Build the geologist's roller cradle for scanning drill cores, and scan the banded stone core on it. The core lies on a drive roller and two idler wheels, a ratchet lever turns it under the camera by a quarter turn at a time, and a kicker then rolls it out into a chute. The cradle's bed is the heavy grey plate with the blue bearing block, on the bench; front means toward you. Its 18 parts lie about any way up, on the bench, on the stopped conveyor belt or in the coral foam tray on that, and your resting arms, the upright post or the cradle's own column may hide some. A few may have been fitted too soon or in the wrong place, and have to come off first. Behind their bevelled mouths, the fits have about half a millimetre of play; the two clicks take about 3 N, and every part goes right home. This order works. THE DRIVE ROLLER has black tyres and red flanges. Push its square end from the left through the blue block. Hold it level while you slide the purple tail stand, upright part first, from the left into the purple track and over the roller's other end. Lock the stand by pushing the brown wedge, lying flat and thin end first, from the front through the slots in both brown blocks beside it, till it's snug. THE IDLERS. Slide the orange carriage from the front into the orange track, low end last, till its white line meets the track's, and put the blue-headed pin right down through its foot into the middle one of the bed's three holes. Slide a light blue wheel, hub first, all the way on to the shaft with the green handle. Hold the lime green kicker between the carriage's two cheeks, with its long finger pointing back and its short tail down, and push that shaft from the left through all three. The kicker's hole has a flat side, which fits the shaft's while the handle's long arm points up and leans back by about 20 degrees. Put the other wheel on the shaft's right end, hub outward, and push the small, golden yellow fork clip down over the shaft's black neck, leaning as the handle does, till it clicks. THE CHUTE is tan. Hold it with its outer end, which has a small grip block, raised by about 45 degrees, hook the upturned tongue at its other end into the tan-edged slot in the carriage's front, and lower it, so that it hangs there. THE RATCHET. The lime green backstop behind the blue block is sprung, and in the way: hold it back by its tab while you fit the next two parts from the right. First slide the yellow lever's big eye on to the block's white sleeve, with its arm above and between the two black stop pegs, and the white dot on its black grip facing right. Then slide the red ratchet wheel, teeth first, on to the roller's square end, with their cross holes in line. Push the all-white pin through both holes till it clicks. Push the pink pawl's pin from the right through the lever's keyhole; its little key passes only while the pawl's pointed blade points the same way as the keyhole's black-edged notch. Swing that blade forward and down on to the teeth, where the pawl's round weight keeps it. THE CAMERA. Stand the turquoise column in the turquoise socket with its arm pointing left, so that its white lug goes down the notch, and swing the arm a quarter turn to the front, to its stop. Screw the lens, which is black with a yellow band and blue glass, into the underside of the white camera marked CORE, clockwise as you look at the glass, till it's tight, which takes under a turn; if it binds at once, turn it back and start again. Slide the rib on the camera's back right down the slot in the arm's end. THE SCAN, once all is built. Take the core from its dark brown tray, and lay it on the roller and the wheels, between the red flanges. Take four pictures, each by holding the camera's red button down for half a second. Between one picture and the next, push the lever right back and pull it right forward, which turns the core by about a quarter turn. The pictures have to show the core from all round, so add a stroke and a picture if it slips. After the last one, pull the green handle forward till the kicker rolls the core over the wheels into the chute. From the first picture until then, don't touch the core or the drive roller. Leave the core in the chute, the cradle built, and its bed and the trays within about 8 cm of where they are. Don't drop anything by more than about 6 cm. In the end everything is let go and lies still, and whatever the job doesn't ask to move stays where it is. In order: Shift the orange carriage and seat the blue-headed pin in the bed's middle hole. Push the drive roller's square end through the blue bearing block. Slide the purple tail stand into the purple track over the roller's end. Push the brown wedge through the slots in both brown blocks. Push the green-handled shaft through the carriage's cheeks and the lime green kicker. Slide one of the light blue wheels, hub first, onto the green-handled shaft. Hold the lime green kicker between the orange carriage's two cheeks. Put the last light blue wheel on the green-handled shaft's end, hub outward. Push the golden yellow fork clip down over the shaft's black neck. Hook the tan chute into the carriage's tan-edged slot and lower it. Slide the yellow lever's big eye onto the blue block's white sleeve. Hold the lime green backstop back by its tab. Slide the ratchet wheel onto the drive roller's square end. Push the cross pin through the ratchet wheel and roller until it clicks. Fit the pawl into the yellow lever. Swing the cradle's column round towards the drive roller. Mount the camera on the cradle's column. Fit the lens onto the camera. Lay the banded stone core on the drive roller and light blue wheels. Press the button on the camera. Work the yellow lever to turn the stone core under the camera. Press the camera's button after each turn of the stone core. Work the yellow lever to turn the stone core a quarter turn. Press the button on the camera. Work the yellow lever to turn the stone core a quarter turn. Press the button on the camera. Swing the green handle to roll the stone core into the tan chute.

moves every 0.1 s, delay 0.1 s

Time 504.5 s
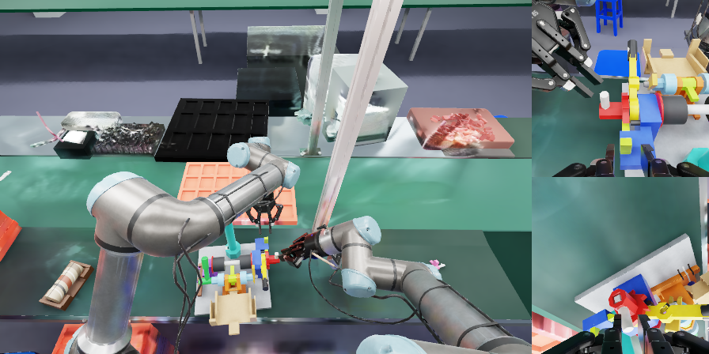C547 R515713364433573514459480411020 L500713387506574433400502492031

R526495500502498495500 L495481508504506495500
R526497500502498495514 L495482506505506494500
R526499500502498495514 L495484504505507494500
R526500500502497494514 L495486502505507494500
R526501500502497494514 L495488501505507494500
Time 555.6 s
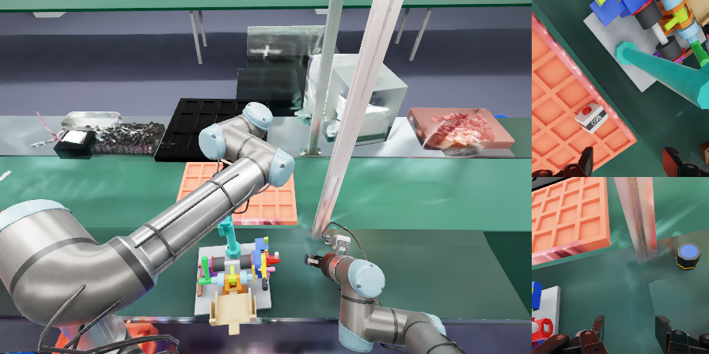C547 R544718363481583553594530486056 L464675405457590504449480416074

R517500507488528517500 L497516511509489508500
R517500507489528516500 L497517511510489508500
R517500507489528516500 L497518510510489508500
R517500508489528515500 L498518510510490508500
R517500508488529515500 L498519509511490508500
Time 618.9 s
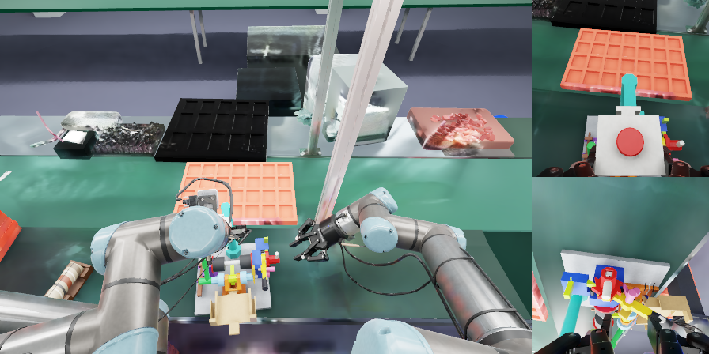C547 R522700360427567487522504403041 L472657349495586550599500511061

R507503504496502497500 L503507504
R506502503496502497500 L503506503
R506502503496502498500 L503506503
R505502503497502498500 L502505503
R505502503497501498500 L502505503
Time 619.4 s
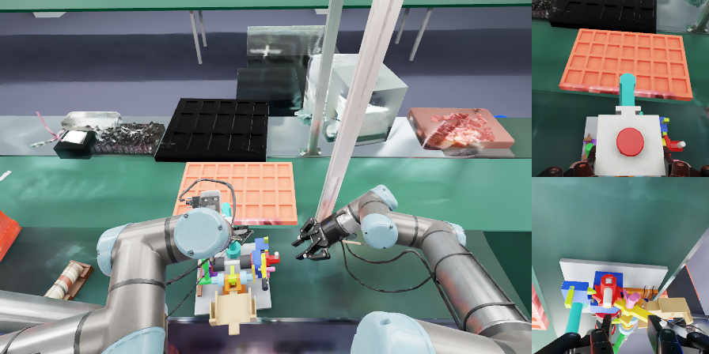C547 R524701361429569485520500402041 L473658350494586550599500511061

R504501502497501498500 L502505503
R504501502497501498500 L502504502
R504501502497501498500 L502504502
R504501502497501499500 L502504502
R504501502 L502504502
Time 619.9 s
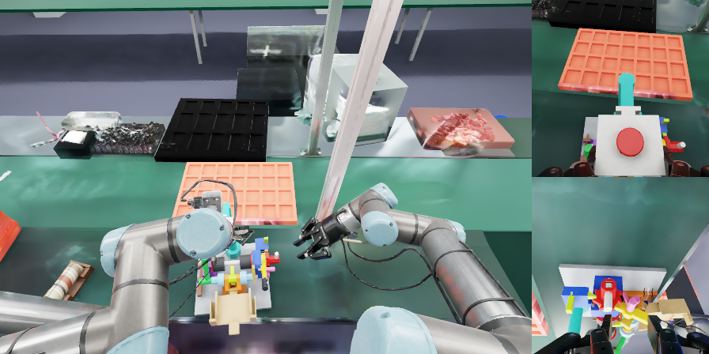C547 R525702362430569484519496402041 L473660351494586550599500511061

R504501502498501499500 L501504502
R504501502498501498500 L501504502
R503501502498501498500 L501504502
R503501502498501498500 L502505502
R503501502 L502504502
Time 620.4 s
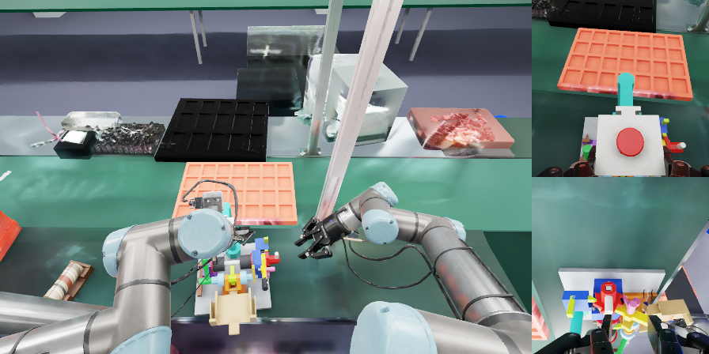C547 R526702362431570483518494402041 L473661351494586550599500511061

R502501501 L501503502
L501502501
L501502501
hold
hold
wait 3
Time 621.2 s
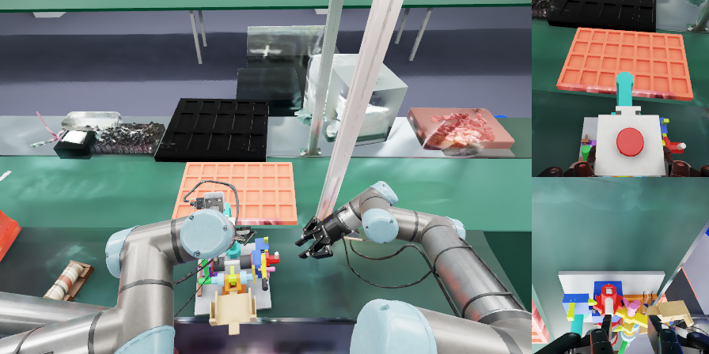C547 R527703362431570483517493402041 L474662352494586550599500511061

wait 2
L500502500
L500504500499500499490
L500506500
L500507500
L500507500
L500506500
L500506500
L499505500
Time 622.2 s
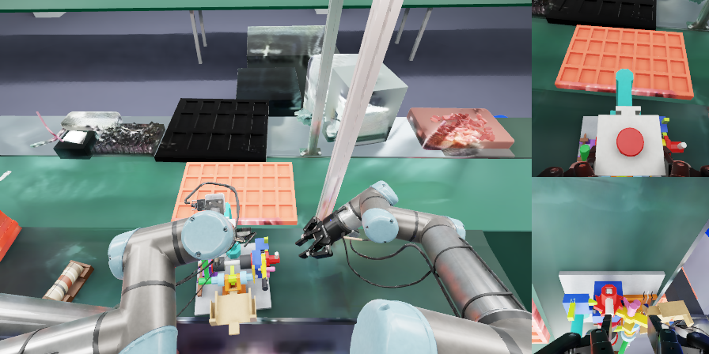C547 R527703362431570483517493402041 L474664352495587550599500511061

L499504500
L499503500
L500503501
L500502501
L500502502
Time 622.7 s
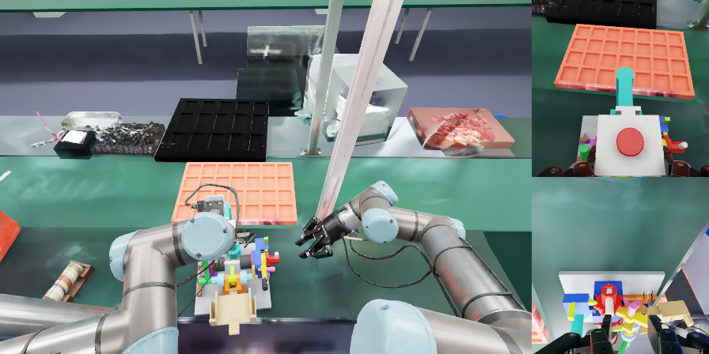C547 R527703362431570483517493402041 L474665352495587550599500511061

L500502502
L500502502
L500503502
L500503501
L500503500
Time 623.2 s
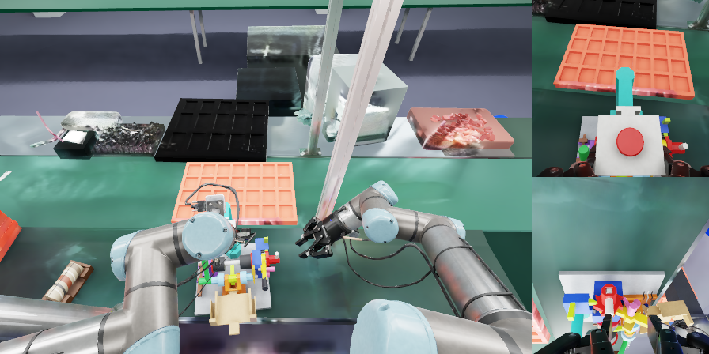C547 R527703362431570483517493402041 L474666353495587550599499511061

L500503500
L500504500
L500503500
L500503500
L500503500
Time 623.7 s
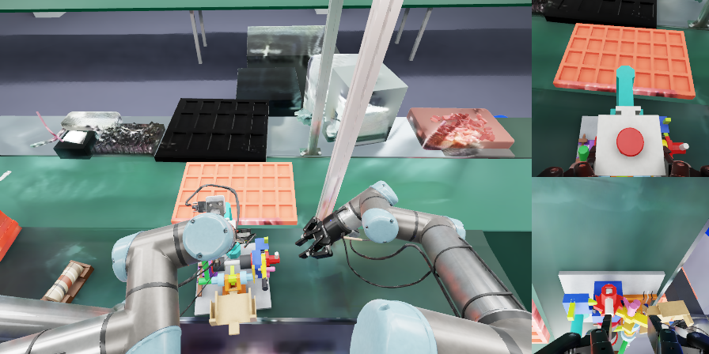C547 R527703362431570483517493402041 L474667353495587550599500511061

L500503500
L500502499
hold
hold
hold
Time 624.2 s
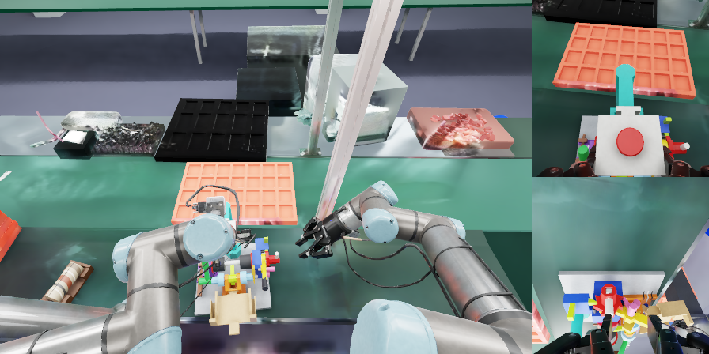C547 R527703362431570483517493402041 L474667353495587550599499511061

hold
L500502500498500500490
L500503502
L500505502
L501507502
L500506501
L500507501
L500507501
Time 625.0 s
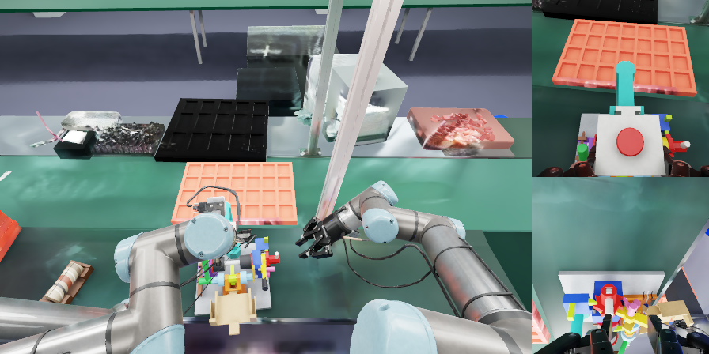C547 R527703362431570483517493402041 L474669353495587548599500511061

L500507501
L500506501
L500506501
L500505501
L500505501
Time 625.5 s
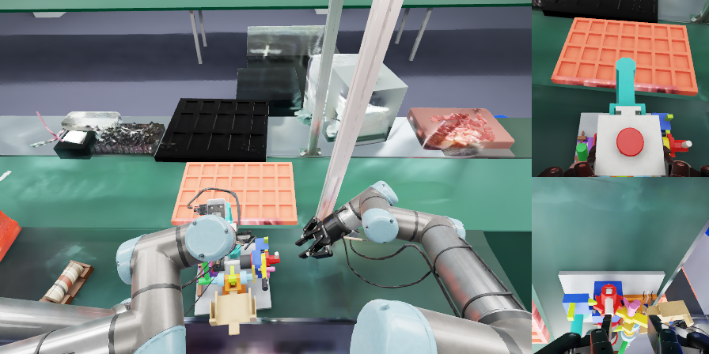C547 R527703362431570483517493402041 L474671353495587548599500511061

L500505500
L500504500
L500504500
L500504500
L501504501
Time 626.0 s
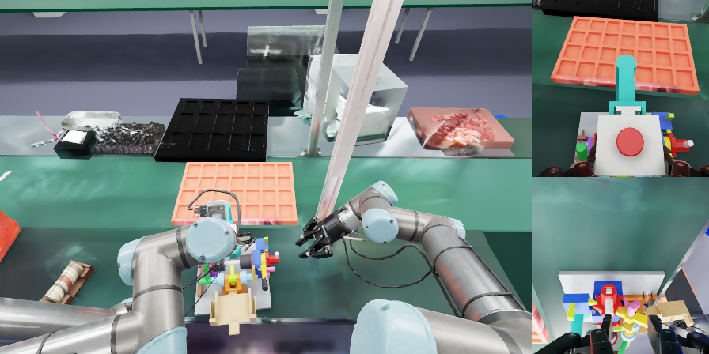C547 R527703362431570483517493402041 L474672353495587548599500511061

L501504501
L501503501
L500503501
L500504501
L500504500
